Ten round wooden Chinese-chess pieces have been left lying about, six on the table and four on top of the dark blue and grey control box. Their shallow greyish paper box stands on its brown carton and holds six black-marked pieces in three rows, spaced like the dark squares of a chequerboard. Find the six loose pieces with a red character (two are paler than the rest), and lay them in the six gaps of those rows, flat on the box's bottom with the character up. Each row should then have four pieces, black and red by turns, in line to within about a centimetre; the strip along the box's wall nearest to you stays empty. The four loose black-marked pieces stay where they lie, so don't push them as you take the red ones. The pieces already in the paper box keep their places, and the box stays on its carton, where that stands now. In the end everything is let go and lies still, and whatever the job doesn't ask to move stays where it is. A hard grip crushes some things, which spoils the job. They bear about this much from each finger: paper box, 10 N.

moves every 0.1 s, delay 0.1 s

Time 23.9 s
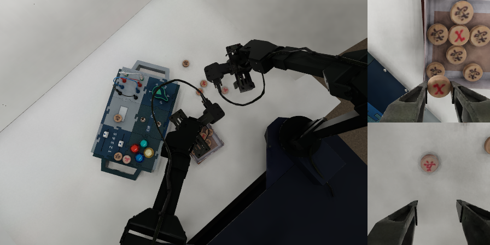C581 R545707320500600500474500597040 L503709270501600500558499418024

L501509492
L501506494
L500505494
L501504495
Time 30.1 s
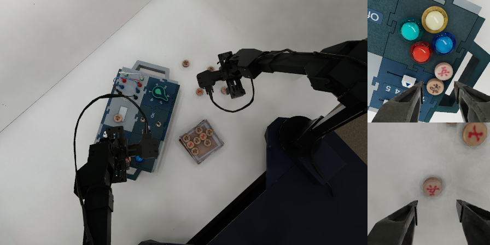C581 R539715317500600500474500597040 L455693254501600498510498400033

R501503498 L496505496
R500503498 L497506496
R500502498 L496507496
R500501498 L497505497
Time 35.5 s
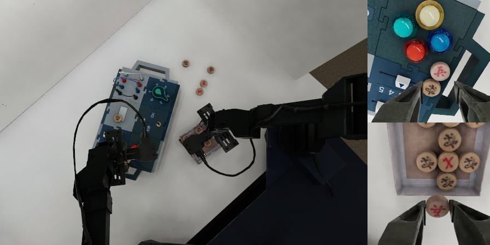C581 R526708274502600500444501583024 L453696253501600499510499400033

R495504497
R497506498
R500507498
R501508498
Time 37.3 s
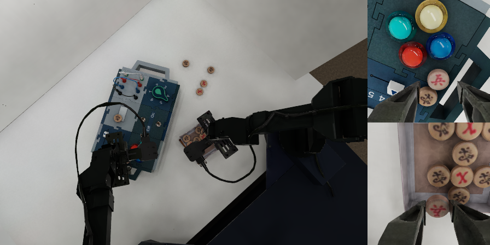C581 R526713270500600500443500582024 L454702252501600499518499402041

R499506500 L501508500
R499506500 L501507500
R500504500 L501504501
L501502500
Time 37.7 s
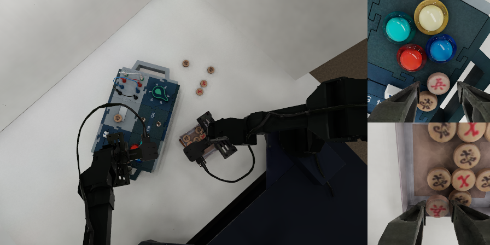C581 R526715270500600500443500582024 L454704252501600499518499402041

L501502500
L501502500
hold
hold
hold
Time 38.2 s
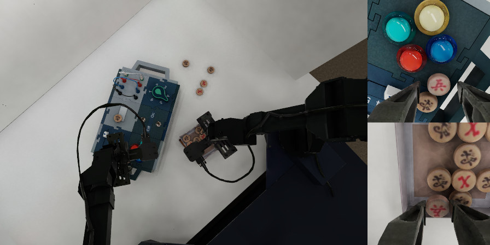C581 R526715270500600500443500582024 L454704252501600499518499402041

hold
R499503500
R499505500
R500504500
R500502500
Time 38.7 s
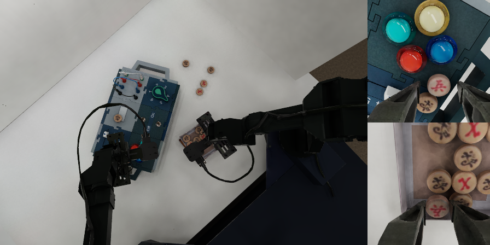C581 R526716270500600500443500582024 L454704252501600499518499402041

hold
hold
hold
R501501500500500500514 L500500500500500500478
R501501500500500500505 L500500500500500500478
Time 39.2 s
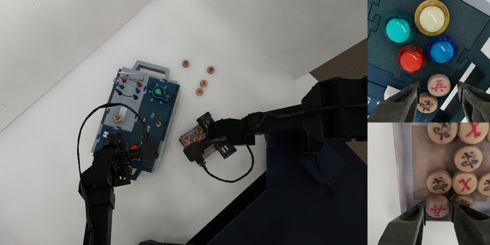C581 R526717270500600500443500582027 L454704252501600499518499402032

L500500500500500500487
L500500500500500500495
L500500500500500500495
L500500500499500500495
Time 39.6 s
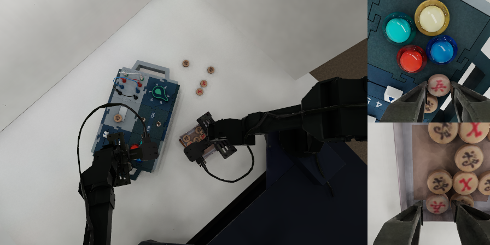C581 R526717270500600500443500582029 L454704252501600499518499402024

L500500500500500500505
R500486500 L502486500
R499472500 L503473500
R495470514500492500500 L502474501
R489474527500485502500 L500483505
R487483539500484502512 L499491505
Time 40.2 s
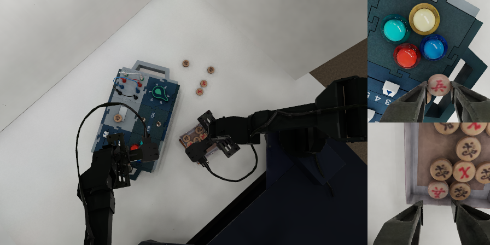C581 R527710273503600500435502576029 L455699250501600497518497402024

R486489543500486502512 L499492506
R487492541500488502507 L499493506
R488496541500488502500 L511490508502497501500
R489498543500487501500 L523489510502494501500
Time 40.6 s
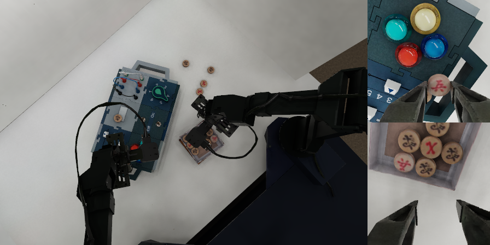C581 R524707287502600500422501563040 L455698251501600498520498402024

R489499542500488501500 L530490509501494500500
R490500540500488501500 L534495510501495500500
R489500539500488501500 L536498510501494500500
R489500540500488501500 L539501511501494500500
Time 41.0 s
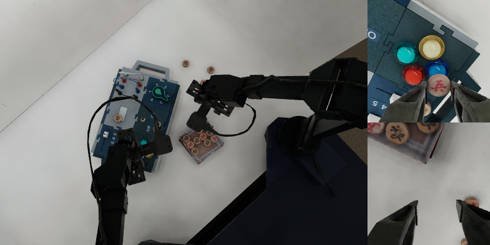C581 R522708300502600500413502549040 L467696254500600499528499404024

R491499530500492501500 L529503507500497500500
R492500530501492501500 L528505507499496500500
R491501532501490501500 L532506509499494500500
R491502538500488501500 L538508509499494500500
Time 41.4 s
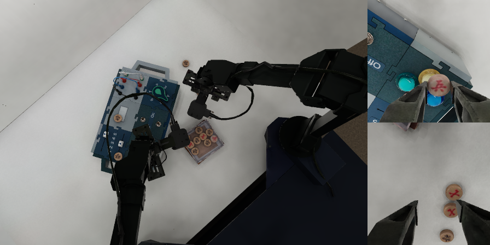C581 R519710310502600500407502537040 L478697257500600498535498406024

R494501530500492501500 L529506507500497500500
R494503525500492501500 L529507507500497500500
R493504523501490501500 L531507510500495500500
R492506525501488501500 L538509510500494500500
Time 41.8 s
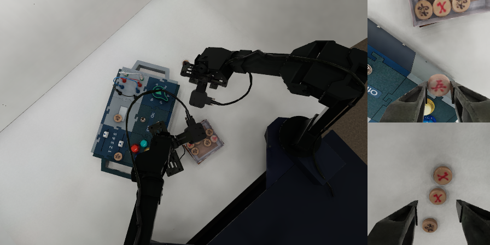C581 R518712319502600500403502524040 L490699259500600498540498409024

R494503520501492502500 L529507508500496500500
R498504512501496502500 L529507508500496500500
R501506506 L532510509500495500500
R502508504 L536510510501494500500
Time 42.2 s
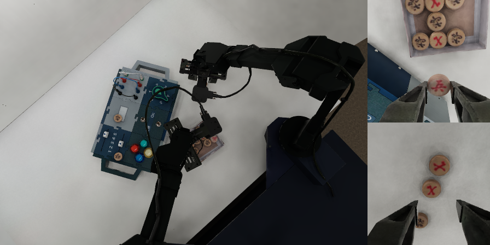C581 R517715323501600500402501517040 L501702262500600498547498412024

R504506502 L529508506500496500500
R503502502 L523509507501496500500
R502500502 L519510507500495500500
R501499502 L518510507500496500500
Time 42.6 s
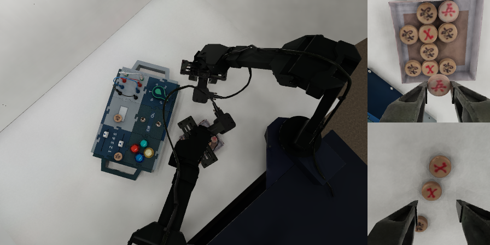C581 R518716323501600501401501517040 L510705264500600498552498415024

R501499502 L516509505500497500500
R501499501 L512506505501497500500
L507504504
L503504502
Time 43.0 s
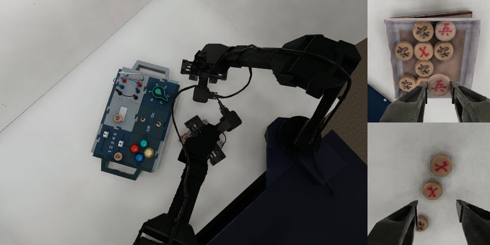C581 R518716323501600501401501517040 L515707265499600498555498416024

L501506500
L500508499
L499510496
L499511494
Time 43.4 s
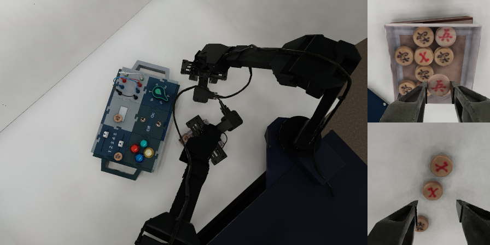C581 R518717323501600500401501517040 L515709265500600499555499417024

L498508496
L498506497
L498504497
L498504498
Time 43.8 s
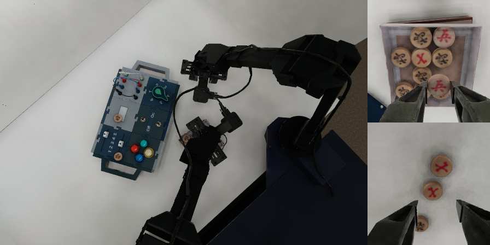C581 R518717323501600500401501517040 L516710264500600499555499417024

L498503498
L498503498
L499502498
hold
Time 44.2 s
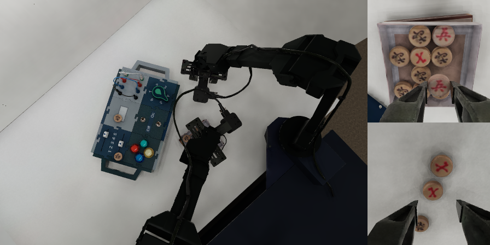C581 R518717323501600500401501517040 L515711264500600499555499416024

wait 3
R501506498 L500501497
R502511496 L500503495
R502514495 L501502495
R503513496 L502500497
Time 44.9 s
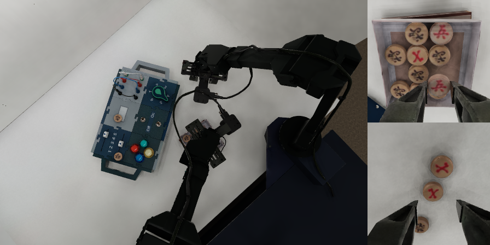C581 R518718323499600501401499517040 L515712262499600498555499417024

R502513496 L502502499
R502513497 L501504501
R502513497 L500505501
R502512497 L500506501
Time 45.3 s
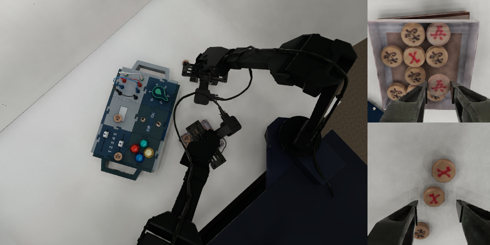C581 R519720323499600501401499517040 L515713262499600499555499417024

R501513497 L500507500
R501512497 L500507500
R502511497 L500507500
R502509497 L500504500
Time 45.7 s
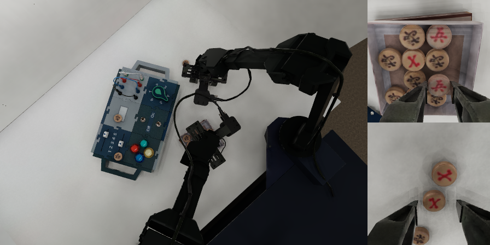C581 R518722323499600501401499517040 L515716262499600499555499417024

R502508497 L500502500
R502506497
R502506497
R502506497
R502506497
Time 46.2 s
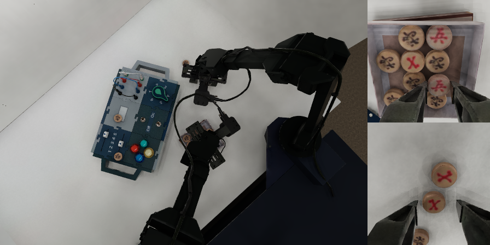C581 R519723323499600501401499517040 L515716262499600499555499417024

R502504498
R501503498
R500502498
hold
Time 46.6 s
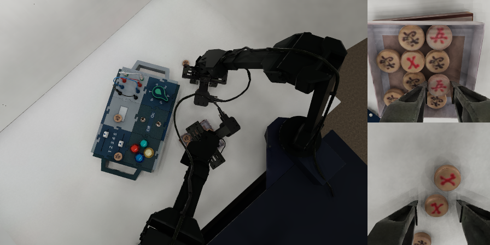C581 R519724322500600501402500517040 L515716262499600499555499417024

hold
hold
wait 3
R501500500499500500482 L500500500500500499514
R500500500499500500482 L500500500500500500505
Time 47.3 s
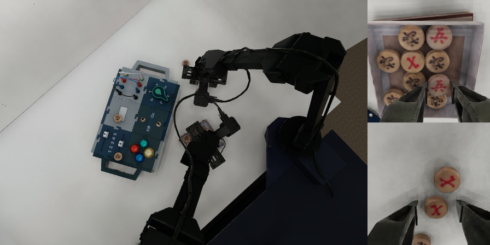C581 R519724322500600500401500517033 L515716262500600499555499417028

R500500501500500500489
R501500501
hold
hold
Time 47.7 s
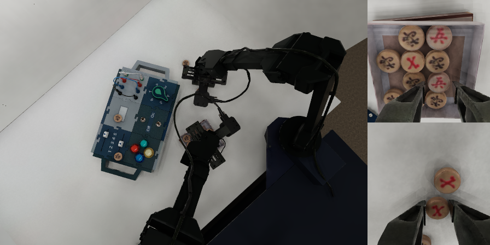C581 R519724322500600500401500517024 L515716262500600499555499417029

hold
R500486501 L499487500
R499472501 L500473501
R499474502 L489466496
R497484502 L480465493
R497492503 L481476495
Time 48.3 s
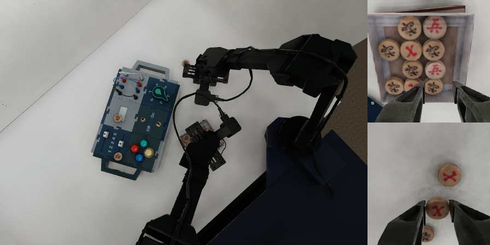C581 R520719321502600499402502517024 L513709259499600498554498416029

R496493503 L475482492501499499539
R496493503 L471483487501500499539
R497494503 L469483487501499499527
R496487491 L468483487501499499508
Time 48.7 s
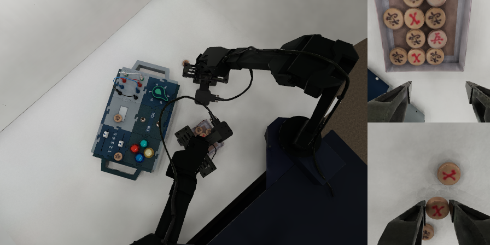C581 R520718322501600500401501517024 L504703255500600498554498416067

R497481480 L466484484
R497480473500501500500 L467485484
R497483466 L468487484
R498486462 L469489484
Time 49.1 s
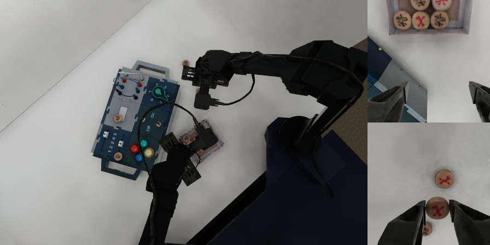C581 R519712315500600501402500518024 L494699250500600498554498416068

R498488458 L468489484
R499492468 L476492488
R499494467 L476493488
R500495464 L474492486
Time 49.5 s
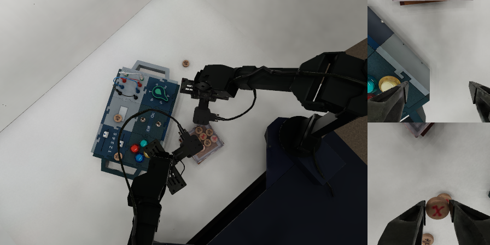C581 R518708303500600501402500518024 L485696245500600498554499416068

R498494457499501500500 L469491484
R499496467 L475493488
R500501472 L478494488
R501504476 L478494487
